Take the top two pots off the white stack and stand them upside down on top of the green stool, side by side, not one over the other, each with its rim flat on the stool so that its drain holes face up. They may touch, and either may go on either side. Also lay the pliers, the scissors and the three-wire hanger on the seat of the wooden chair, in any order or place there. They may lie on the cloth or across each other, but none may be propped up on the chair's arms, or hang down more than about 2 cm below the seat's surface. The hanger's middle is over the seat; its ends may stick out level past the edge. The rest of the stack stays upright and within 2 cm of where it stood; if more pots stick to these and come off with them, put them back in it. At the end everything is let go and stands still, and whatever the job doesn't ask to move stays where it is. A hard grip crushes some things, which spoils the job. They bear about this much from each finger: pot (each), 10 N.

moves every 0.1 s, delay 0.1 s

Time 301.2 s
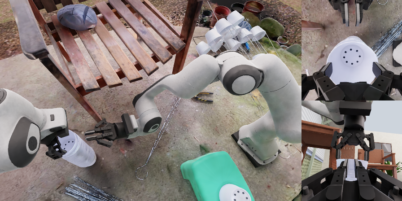C561 R436662300420450467465495594014e575617346 L415660293501600499534499406080e441577178

hold
Re501499500
R501501499502501500500e501498500
R502501498504501501500e501497499
R504501496506501501500e501496498
R505501494509501502500e502494497
R507502492511502502500e502492496
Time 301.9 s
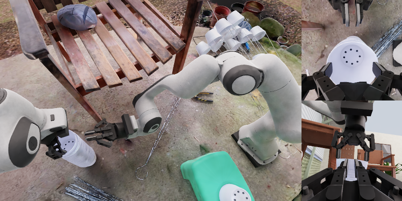C561 R436662299420450467468491594014e574617346 L415660293501600499534499406080e441577178

R509502490514502503500e503490495
R512503488517502504500e504487494
R514503487519501504500e506484493
R517502486522501505500e507481492
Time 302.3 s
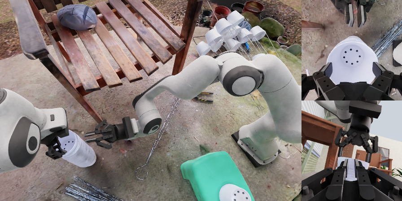C561 R436663297420451466474477594014e574617345 L415660293501600499534499406080e441577178

R520501485524501506500e509478491
R523500485526501506500e511475491
R525500485528502507500e512473490
R526500485529502508500e513472490
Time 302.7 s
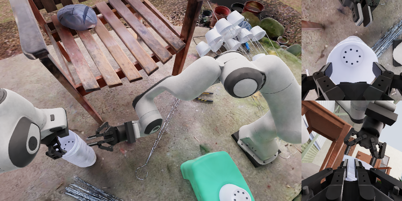C561 R438664293422453459481455588014e575615343 L415660293501600499534499406080e441577178

R527500486531502509500e514471489
R528501486532502510500e514471488
R529501488533503511500e515471488
R530501489533503512500e516470488
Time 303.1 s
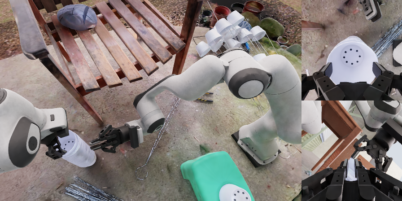C561 R443665290424457451493430571014e576610341 L415660293501600499534499406080e441577178

R531501489534504513500e517470488
R532501490535504514500e518469487
R533500492536504515500e519469487
R534500493537503516500e520469486
